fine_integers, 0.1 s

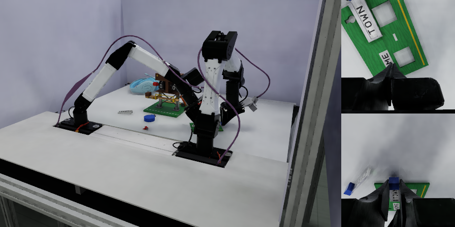R 292 -300 19, 5 -5 -100, -87 -49 -2, 16. L 226 -193 26, 4 -61 -79, -100 -9 2, 0. Camera -878 -591 513, 84 41 -36, 44 -90 0
29241,-29952,1858,26941,-15762,1115,1577,22560,-19253,2557,19365,-17504,6393,0

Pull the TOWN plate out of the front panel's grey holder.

29241,-29942,1859,26943,-15755,1117,946,22995,-19018,1029,19443,-17548,6310,0
